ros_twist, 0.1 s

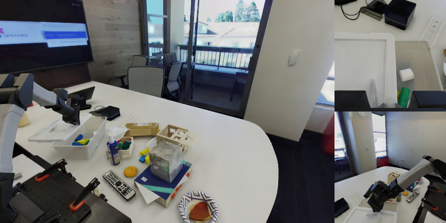R 463 354 157, 64 32 -70, 46 -89 2, 16. Camera -14 -529 654, 79 43 -44, 48 -88 0

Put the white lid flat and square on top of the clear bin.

twist: {linear: {x: 0.059, y: -0.133, z: -0.007}, angular: {x: 0.00, y: 0.00, z: 0.00}}
gripper: {position: 0.000}
